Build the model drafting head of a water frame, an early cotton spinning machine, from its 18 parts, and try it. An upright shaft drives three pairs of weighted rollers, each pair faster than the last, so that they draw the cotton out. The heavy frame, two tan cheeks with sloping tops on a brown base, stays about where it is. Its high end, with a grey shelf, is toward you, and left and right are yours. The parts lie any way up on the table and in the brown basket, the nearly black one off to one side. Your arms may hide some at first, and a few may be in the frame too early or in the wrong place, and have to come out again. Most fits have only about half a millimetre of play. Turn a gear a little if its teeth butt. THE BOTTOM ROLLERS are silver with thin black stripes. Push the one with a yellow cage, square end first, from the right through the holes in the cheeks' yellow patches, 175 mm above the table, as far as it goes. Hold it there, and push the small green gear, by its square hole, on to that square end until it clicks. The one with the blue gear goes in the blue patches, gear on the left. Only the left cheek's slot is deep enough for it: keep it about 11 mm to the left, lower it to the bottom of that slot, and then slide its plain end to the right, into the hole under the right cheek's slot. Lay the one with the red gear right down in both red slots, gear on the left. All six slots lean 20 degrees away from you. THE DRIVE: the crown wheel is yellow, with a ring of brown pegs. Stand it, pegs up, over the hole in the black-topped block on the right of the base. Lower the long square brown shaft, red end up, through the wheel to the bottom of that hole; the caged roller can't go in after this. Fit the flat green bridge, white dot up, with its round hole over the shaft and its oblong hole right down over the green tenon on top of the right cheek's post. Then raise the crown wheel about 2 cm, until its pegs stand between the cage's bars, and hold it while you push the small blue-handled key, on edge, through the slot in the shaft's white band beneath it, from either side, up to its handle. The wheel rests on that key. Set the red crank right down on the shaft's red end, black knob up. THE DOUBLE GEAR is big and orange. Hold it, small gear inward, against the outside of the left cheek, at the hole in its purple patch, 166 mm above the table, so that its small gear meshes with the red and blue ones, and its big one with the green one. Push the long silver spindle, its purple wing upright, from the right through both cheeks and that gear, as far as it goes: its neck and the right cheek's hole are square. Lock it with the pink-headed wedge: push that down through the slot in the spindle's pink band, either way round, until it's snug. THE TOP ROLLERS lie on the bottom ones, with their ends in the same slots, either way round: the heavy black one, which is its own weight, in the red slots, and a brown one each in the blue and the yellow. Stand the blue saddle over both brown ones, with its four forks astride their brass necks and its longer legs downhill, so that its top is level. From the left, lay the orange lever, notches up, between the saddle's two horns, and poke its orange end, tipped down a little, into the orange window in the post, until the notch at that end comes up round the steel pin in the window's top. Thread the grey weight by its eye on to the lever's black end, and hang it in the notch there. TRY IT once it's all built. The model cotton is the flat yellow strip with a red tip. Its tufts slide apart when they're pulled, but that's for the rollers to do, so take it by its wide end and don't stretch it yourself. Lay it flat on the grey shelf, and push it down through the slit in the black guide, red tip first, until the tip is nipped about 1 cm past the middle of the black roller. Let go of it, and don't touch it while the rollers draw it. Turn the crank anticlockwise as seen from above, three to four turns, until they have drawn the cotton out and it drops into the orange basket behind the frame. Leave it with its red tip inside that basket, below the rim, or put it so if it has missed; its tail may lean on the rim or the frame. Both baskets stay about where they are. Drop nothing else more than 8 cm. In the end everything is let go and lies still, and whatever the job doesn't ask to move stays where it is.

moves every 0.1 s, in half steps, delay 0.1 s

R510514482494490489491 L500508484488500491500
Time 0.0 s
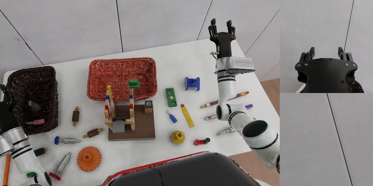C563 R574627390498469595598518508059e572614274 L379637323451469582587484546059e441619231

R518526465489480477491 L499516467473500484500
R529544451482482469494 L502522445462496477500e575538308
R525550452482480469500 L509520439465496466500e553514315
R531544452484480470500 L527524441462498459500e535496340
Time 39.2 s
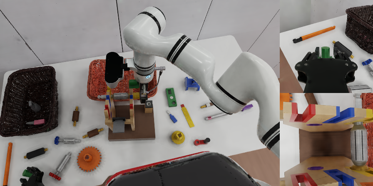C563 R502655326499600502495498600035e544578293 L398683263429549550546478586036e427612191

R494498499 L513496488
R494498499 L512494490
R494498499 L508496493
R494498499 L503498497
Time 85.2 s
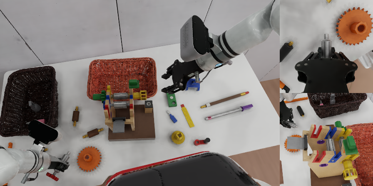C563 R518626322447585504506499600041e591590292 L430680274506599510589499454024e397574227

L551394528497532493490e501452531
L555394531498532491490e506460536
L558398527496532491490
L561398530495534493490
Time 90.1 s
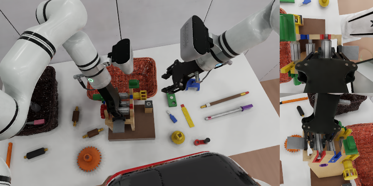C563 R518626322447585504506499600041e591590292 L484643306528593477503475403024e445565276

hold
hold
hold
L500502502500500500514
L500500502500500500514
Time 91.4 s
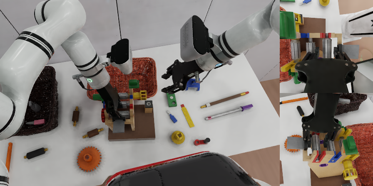C563 R518626322447585504506499600041e591590292 L482641306527593477504475403037e445563276

L489450514
L494470509
L501488504
hold
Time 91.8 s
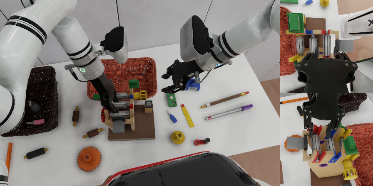C563 R518626322447585504506499600041e591590292 L481635308527593477504476403037e444559276

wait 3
L516482483504494493500
L518478473504492491500
L519466453509492486500
L534474448514484483500
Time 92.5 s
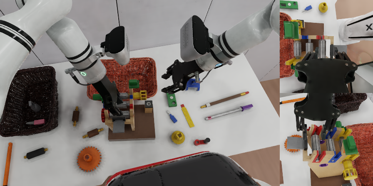C563 R518626322447585504506499600041e591590292 L485631304533593481507477403037e436560273

L543480446517484477500
L527494463512488484500
L534504468510488484500
L548514468513482478500
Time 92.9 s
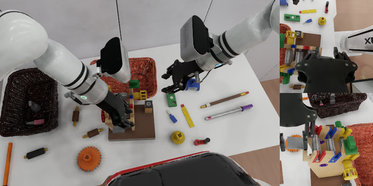C563 R518626322447585504506499600041e591590292 L494627294547588495516486402037e418564263

L535514473510488484500
L533524481511488486500
L546536486514484483500
L542536478510490484500
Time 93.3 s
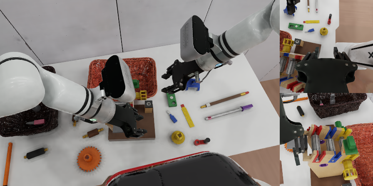C563 R518626322447585504506499600041e591590292 L503632290557582508525492404037e412572256

L540540486508490483500
L542550495510486482500
L545558490510488484500
L544558493510488484500
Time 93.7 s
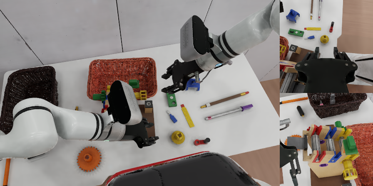C563 R518626322447585504506499600041e591590292 L511642289564574519532496405037e411585248

L544558497508488483500e524596446
L543560499508488483500e530594439
L543562501505490485500
L538564502505490487500
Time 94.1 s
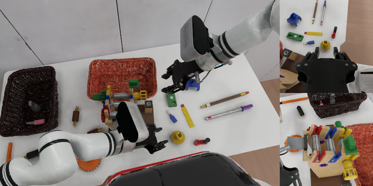C563 R518626322447585504506499600041e591590292 L519654289570566528539499408037e416601238

L536564506507488487500e540564439
L534564505505490487500e543558444
L533564507505490487500
L531560509503490488500
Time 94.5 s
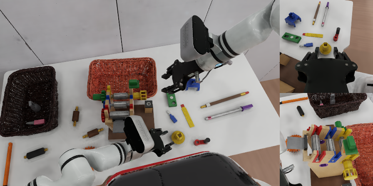C563 R518626322447585504506499600041e591590292 L525667291572559536544500410037e422611229

L522538503502494492500
L515528505501494494500
L515530507503496495500
L513532505501496494500
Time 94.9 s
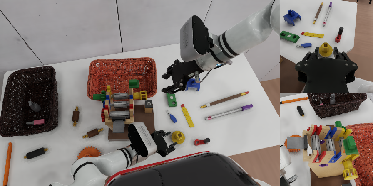C563 R518626322447585504506499600041e591590292 L529675292573555540548500412037e427615227

L511522506
L509516504503498497500
L509514504
L507514504
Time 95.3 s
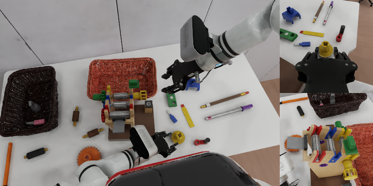C563 R518626322447585504506499600041e591590292 L530680293574553542549500413037e428615230

L507510504502498498500
L508510502
L508512502
L506508501
